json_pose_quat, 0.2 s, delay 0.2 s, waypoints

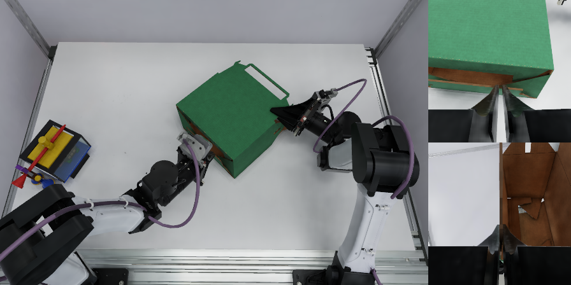R 442 -181 117, 59 80 2, -10 10 -99, 3. L 311 3 99, 74 -63 -22, -65 -76 2, 0. Camera 1 -7 860, 42 0 -91, 1 -100 0
{"right": {"position": [0.442, -0.181, 0.117], "rotation": [0.693, -0.648, 0.265, -0.175], "gripper": 0.003}, "left": {"position": [0.311, 0.003, 0.099], "rotation": [0.222, 0.736, -0.263, 0.583], "gripper": 0.000}}

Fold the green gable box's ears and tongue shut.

{"right": {"position": [0.431, -0.171, 0.117], "rotation": [0.698, -0.657, 0.244, -0.147], "gripper": 0.000}, "left": {"position": [0.293, 0.025, 0.075], "rotation": [0.201, 0.760, -0.275, 0.554]}}
